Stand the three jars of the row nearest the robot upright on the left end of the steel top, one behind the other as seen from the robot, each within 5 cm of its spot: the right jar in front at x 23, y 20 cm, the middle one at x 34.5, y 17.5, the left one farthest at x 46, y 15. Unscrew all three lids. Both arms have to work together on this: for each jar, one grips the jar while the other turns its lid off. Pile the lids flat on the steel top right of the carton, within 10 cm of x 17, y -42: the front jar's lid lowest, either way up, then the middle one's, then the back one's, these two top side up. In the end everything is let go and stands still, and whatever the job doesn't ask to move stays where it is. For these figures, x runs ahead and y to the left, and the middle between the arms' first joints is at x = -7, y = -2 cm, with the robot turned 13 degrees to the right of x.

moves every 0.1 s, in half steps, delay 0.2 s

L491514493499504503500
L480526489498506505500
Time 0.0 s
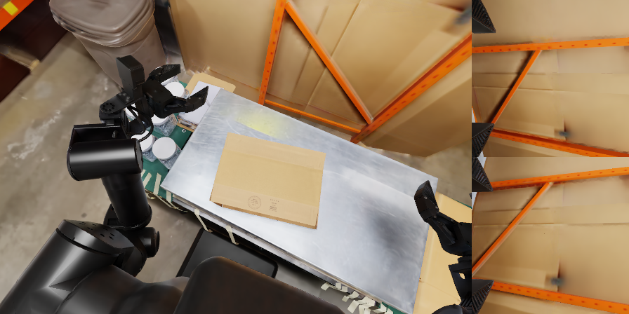C572 R619627282518529594598498482103e561654175 L472628353564527572575500433104e430656242

L454558478492512512500
L436582466489518515500e411484453
L419600463487518521500e400476444
L411608459486518523500
L417606457485520521500
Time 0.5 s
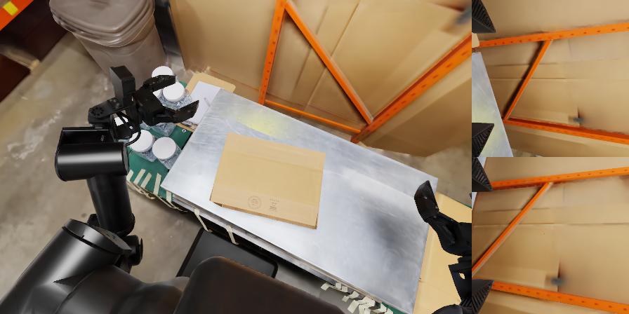C572 R619627282518529594598498482103e561654175 L462641346570536561564503424104e418654235

L417604459485520521500
L419602458485520521500
L419602456484520520500
L419602456486520519500e441462484
L419600456487520521500e446462490
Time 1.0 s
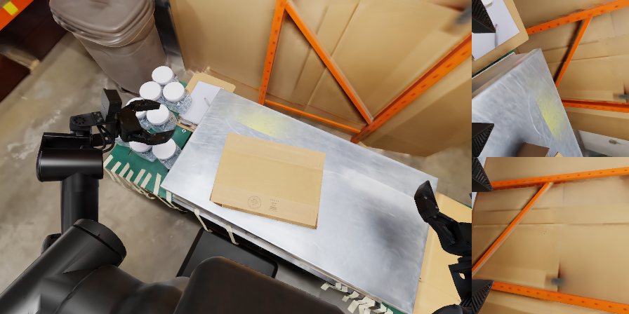C572 R619627282518529594598498482103e561654175 L442666335573555541547504412104e401647226

L420598456485522521500
L426592460486520519500
L446568471490514513500
L465544480493508509500
L483520492498504505500
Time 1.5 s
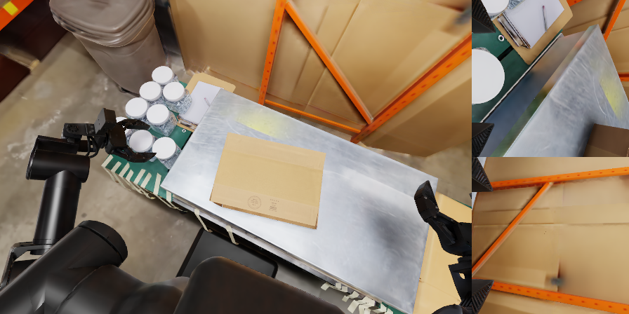C572 R619627282518529594598498482103e561654175 L424689325569569523531501405104e392640225

L494506496
hold
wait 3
L509518505
L518536512
L529550518
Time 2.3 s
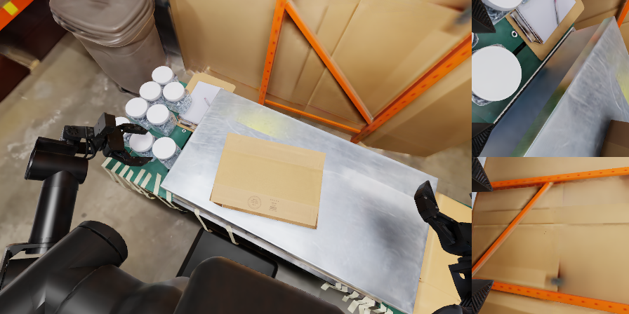C572 R619627282518529594598498482103e561654175 L423693324567571521529501404104e391639227

L535554522
L533544516
L529530512
L520518507
L515512505
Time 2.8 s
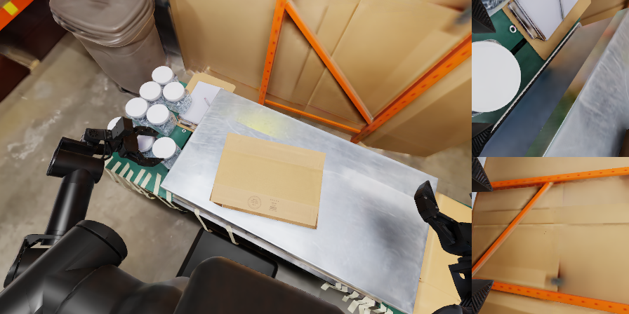C572 R619627282518529594598498482103e561654175 L429704328567571521529501404104e394642230

L508506503499500498460
L505502502499500498460
L503500503500500500460
L504502498500500500460
L504502498500500500460
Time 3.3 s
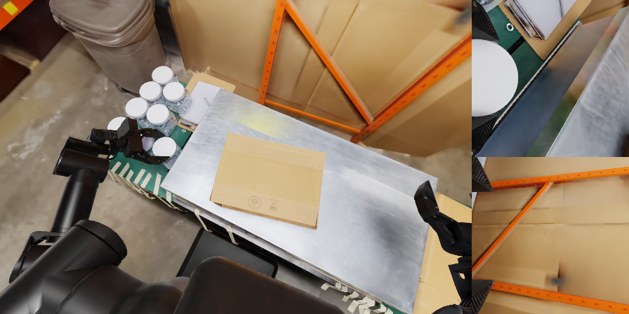C572 R619627282518529594598498482103e561654175 L431705329568571521529501404090e395643231

L504502498500500500460
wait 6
R484498504500494500500 L504486498
R470496511498490501500 L507472497
R434492524498478501500 L509432496
R403484532497466499500 L510394502
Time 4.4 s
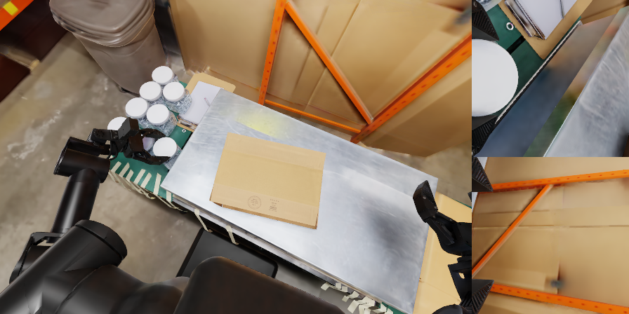C572 R617627282515529594599498484103e562653174 L432705328567571520529499404090e394642231

R391482535497464499500e544486497 L509366511508504499490
R389480536497464499500e546484506 L506360508506506500490
R392484533495464498500 L504358509507512501490
R387480535496464500500 L507358510507518501490
R386478533497468499500 L510360509507522501490
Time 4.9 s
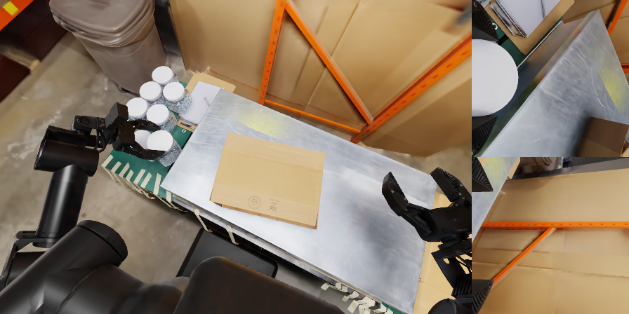C572 R589624291484533593599499517103e570651177 L434678326568571517526497404090e389638231

R382476530497470499500 L514358512509524501490
R381476527497472499500 L547388504509530501490e454438561
R383474526499476498500 L581418496509536501490e458436565
R381472522499480498500 L601470481503538503490
R380470518497480497500e518478568 L610502482503534501490
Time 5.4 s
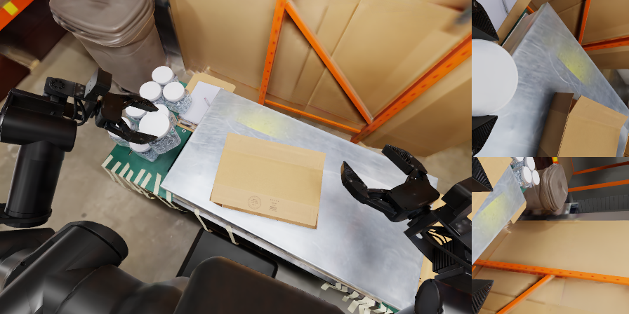C572 R560620298462536585591501540103e577647189 L444652324571570501503499400090e382629244

R378468515498484496500e557452558 L614510482504534500490
R389470515496492495500 L614508482504536500490
R369464510494494496500e546436593 L583512491506526498490e509480557
R348460506494492496500e527434615 L552518500506516498490
R338456503493492494500e525424615 L521522504504508500490
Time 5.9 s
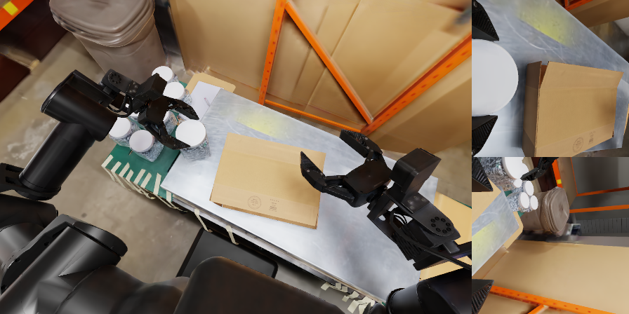C572 R536615302454538580587501549103e582641204 L470658319569570482476499403090e382624257

R335456500491492495500e523414616 L508516503
R365470499491494495500e525420594 L501504508
R403486497491496493500e523430569 L503500507
R461502499495496493500 L500500506502498499514
R494502502 L500500504500498500514
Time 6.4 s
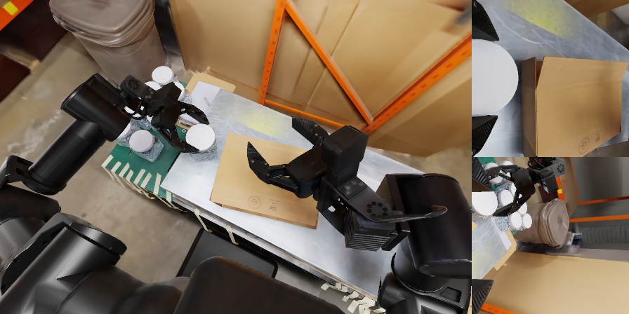C572 R509608303452541577585502552103e586630219 L472663319568571480472500404090e383623260

L500500504500498500512
Re516488496 L499498503502500499506
Re516488496 L497496503
L497498503
hold
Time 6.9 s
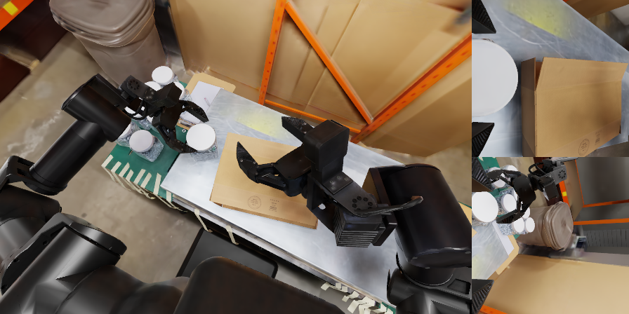C572 R506608303452543576585501553103e589625222 L473663319568570481473500404103e383623260

hold
hold
hold
hold
hold
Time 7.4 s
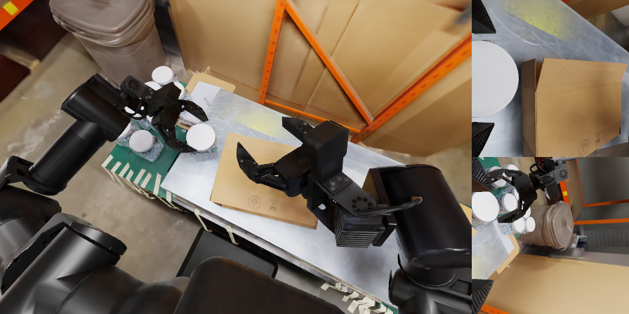C572 R506608303452543576585501553103e589625222 L473663319568571481473501404103e383624259

L501500502498490496500
L500502504500478494500
L502504499499466487500
L500506496497456484500
L500514494497452482500
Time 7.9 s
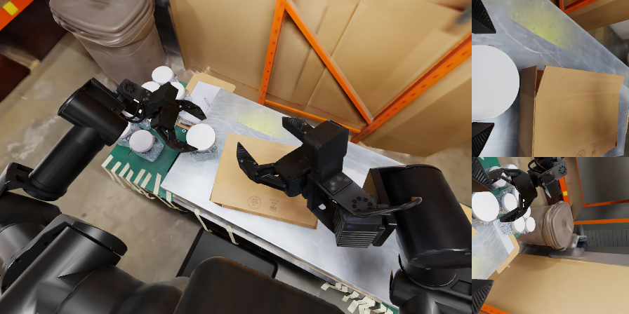C572 R506608303452543576585501553103e589625222 L473663321574567493488503401103e384628252

L500516496498454479500
L504530494499470477500
L506544493500486474500
L505554496501494476500
L507556497501496478500
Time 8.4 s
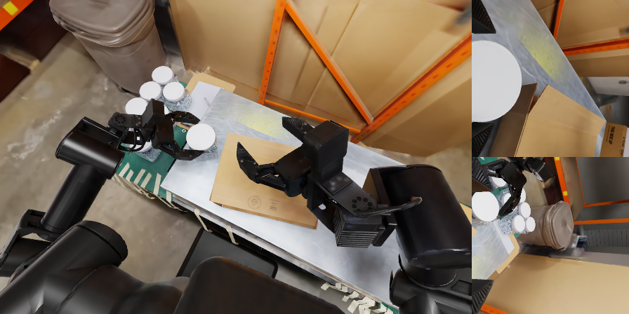C572 R506608303452543576585501553103e589625222 L474667322583554517518502402103e389638233

L507540497500498485500
L504526498498498490500
L503506503500500494460
L504504500499500498460
L504498500502502499460
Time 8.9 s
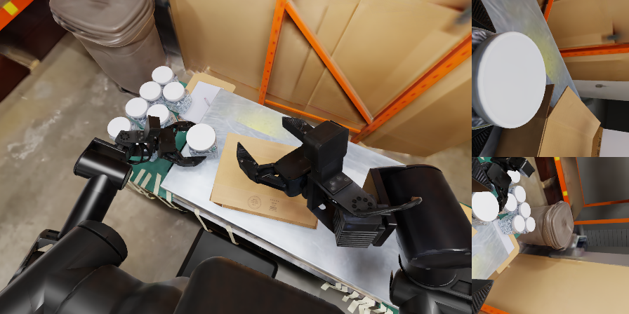C572 R506608303452543576585501553103e589625222 L474676321589541519521501402100e395643226

L504498500502500499460
L504498500500500500460
L504498500500500500460
hold
hold
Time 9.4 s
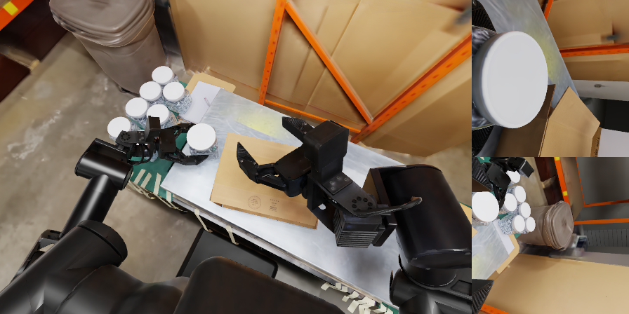C572 R506608303452543576585501553103e589625222 L475677321589541519521500402092e396643226

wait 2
L500474500
L498448501
L496400502504498498490
L497366503506496498490
L497354503507498497490
L495358504507498497490
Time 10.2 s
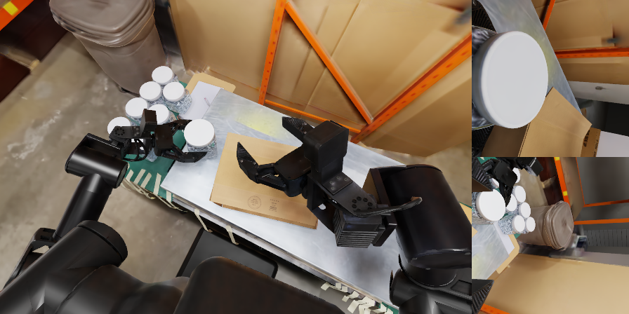C572 R506608303452543576585501553103e589625222 L474663321588542521524498403092e394642228

L512362503508496499490
L529364503508496499490
L574410495508496499490
L606456494511492500490
L622490481505496496490e565540542
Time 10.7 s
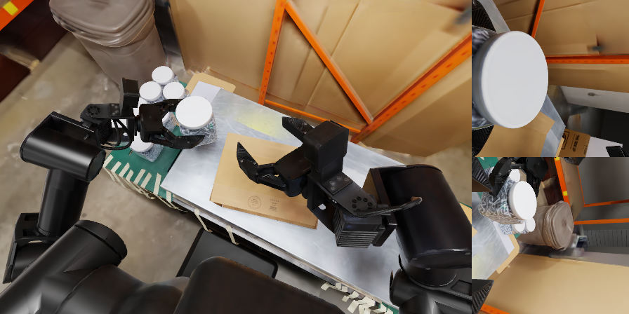C572 R506608303452543576585501553103e589625222 L479636322586542528531499405092e394642236

L623494478505496496490e572540537
L590492488505496496490
L564482488507502495490
L530484498505500496490
L511484500
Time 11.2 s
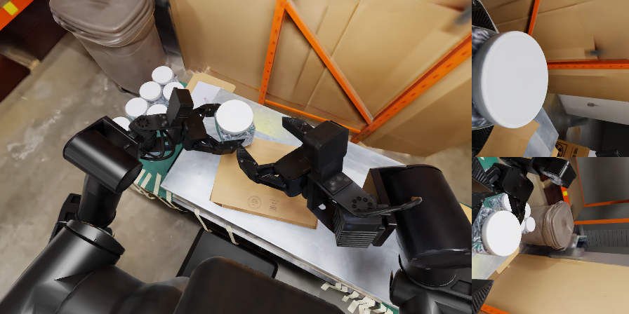C572 R506608303452543576585501553103e589625222 L503639319584543532536500407092e405648244

L503482501
L503484501
L503484501
L504484500
L504486500
L503490501
L501494502
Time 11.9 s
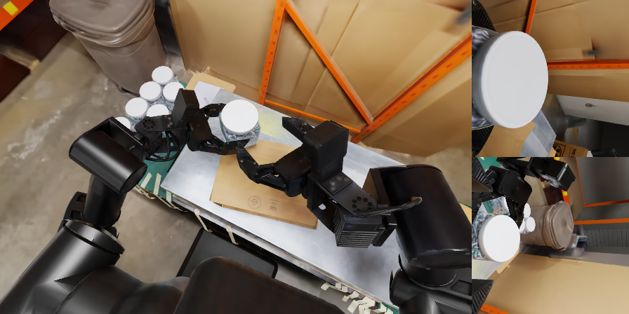C572 R506608303452543576585501553103e589625222 L504637318585541532536500407092e407649245

hold
hold
hold
R492510517
R485520530
R468540548
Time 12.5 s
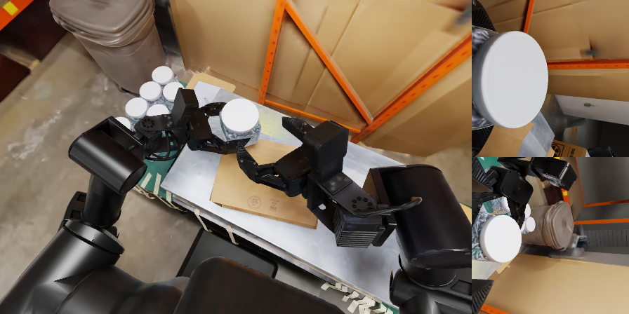C572 R506608304452543577585500553103e589625222 L504637319585541533536500407092e407649245

R461550562e478508514
R459550557e488498514
R467544551
R470532541
R472524531
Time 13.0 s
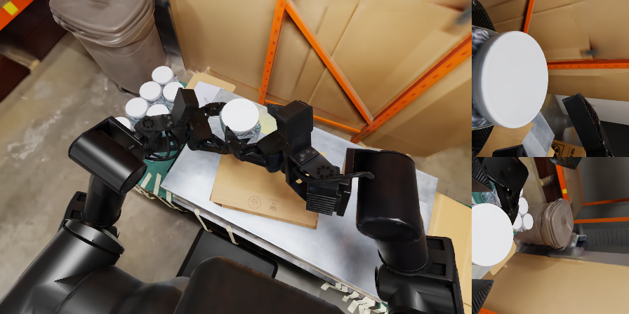C572 R499618319452542577585500553103e584627226 L504637319585541533536500407092e407649245

R483514520
R488510514e505488507
R495504509500500500460e512486503
R502506504499500498460
R500504500500500500460
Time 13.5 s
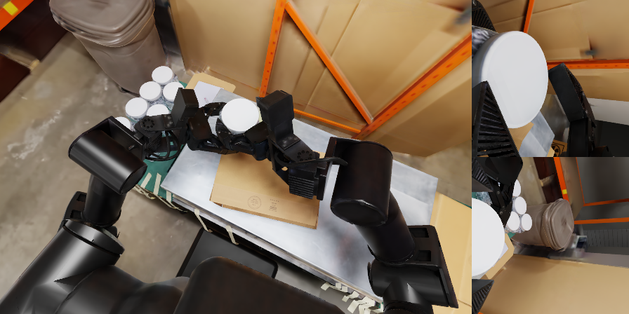C572 R494621324452542576585501553099e581626228 L504637319585541533536500407092e407649245

R500504500500500500460
R500504500498500501460
R500504500498500501460
hold
R497502499500492500490 L501500497500506500490
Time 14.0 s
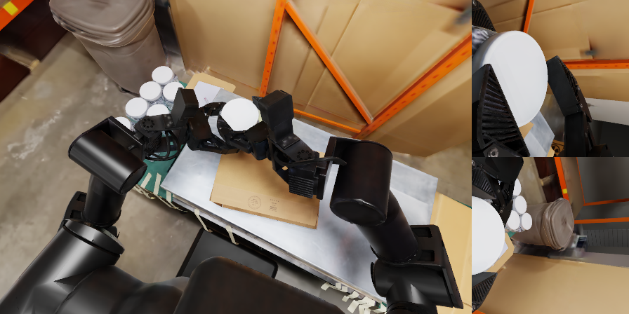C572 R494621324452542577585501553090e583625228 L504637319585541533536500407092e406648246

R495502498500482500490 L500500496500514500490
R493500494499466498490 L501502493501528502490
R492500492499452498490 L502502490501540502490
R493500490500446500490 L502502490500546500490
R493500490500444500490 L502502488498546501490
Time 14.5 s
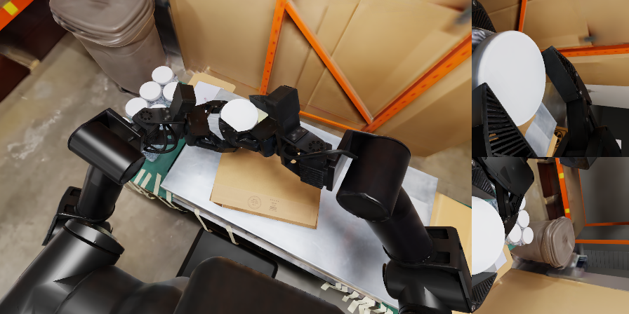C572 R493622323434543562569501572090e587619229 L505636318590540517518501402091e402644251

R493500490499444498490 L500504489499546503490
R495498493501444497490 L501500491501548502490
R497496497502450499490 L498500496499542503490
R498494501502458499490e469478539 L497500499498536501490
R499488503502472499490 L497500499500524500490
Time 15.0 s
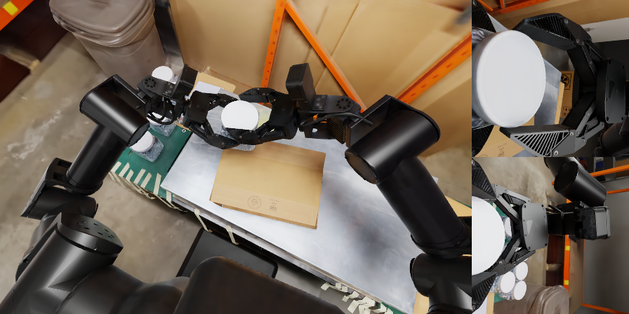C572 R491622318412543520523502597090e591608233 L504637314589541478476501403091e397635264

R499484507503486501490 L499500503498512501490
R500476504503494501490 L498500501498506501490
R499474507
R498474505
R498474505 L497504499
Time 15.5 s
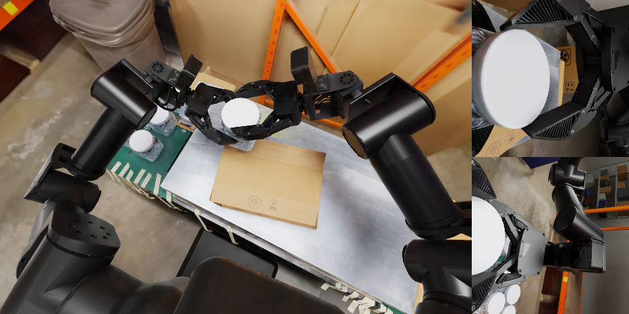C572 R491620318410543506508502600090e587605238 L504636314586540468464502407091e399632271

R500482504 L497504497
R498488501
R498492501
R498492501
R498492501
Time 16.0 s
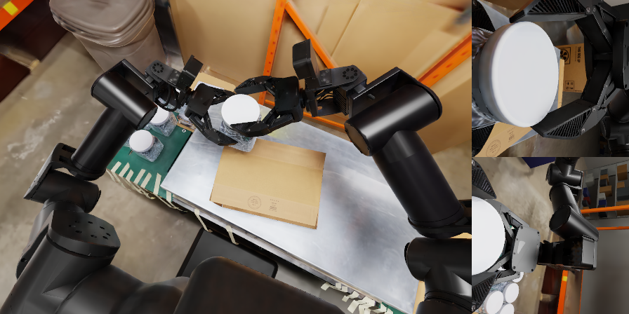C572 R491617318410543507508501600090e587603239 L504636314585540467464501407091e399632271

R498492501
R498494501
R497496499
hold
hold
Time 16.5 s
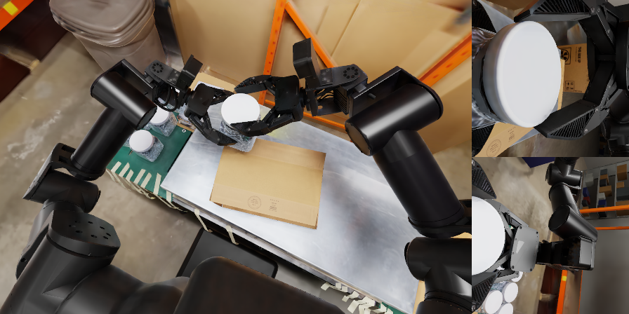C572 R491616318410543507508501600090e587603239 L504637314585540467464501407091e398632270

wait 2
R516482497 L477500486
R533464497 L453500470
R574478475502510499490 L416504444501504502490
R604502449502518499490 L391510427
R621530436499522498490 L380518421
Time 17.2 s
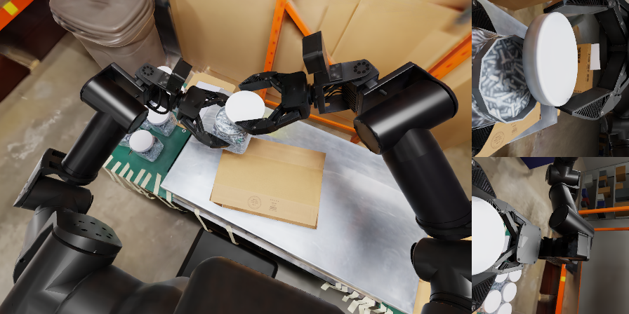C572 R496612317410542508509501600090e591602235 L497636310586540467464501407091e394631264

R616538431497522499490 L381522420496502502490
R615542427498522501490e558530365 L390544425
R615542427500524500490e546522357 L398562433
R612546426498524501490 L431594451494500500490e482482416
R614550426497524499490 L462616471e483480455
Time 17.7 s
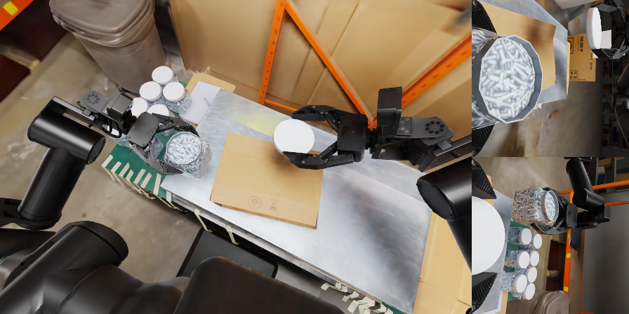C572 R524618301413542525528500596090e608605206 L468640292584541465460503408091e383631239

R614554426497526499490 L481628482493500503490
R611556425496526500490 L495624489
R611562423496526500490 L504588494e503504512
R611564423495526498490 L505556496e492492517
R610570421493528499490 L501534493
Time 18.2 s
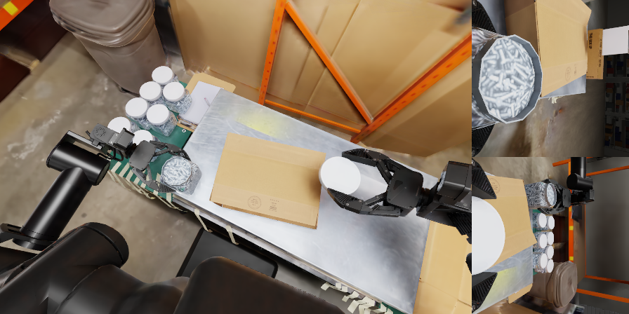C572 R553628283420541545548499588090e614595170 L460668287584541465461501408091e383631229

R610572421493528499490 L501530493
R607580420493528499490 L504516498
R604580423494528500490e491446489 L504508498e488484514
R593594428494526500490e497484499 L505504496500500500514e484480513
R584608432491522499490 L498506490498502501512
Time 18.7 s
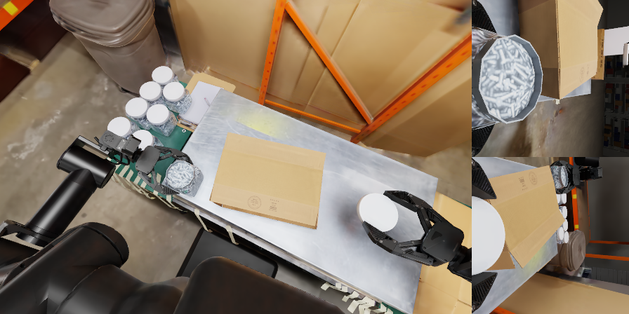C572 R582643264435541564570498572090e611575154 L461676288585540466462501408091e382630232

R557616450494516502490 L501506491498502501510
R537620469496514502490 L497514493497502503506
R517594480496510502490 L498514490e491486508
R511562485 L498514490e489484509
R508530492 L494510492
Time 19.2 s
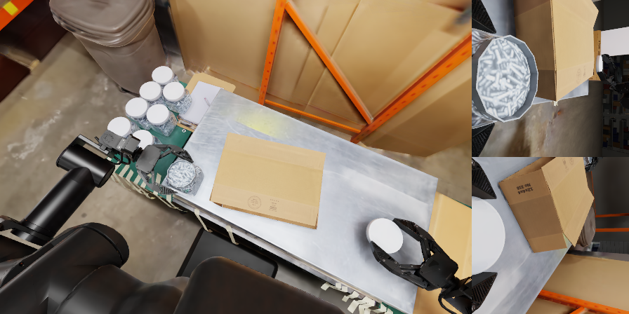C572 R595666255444542571579500562090e612581155 L461675288585540465461502408102e380628233

R502514495 L498506496
R500504496 L499504498
R500504496
R500504496
R500504496
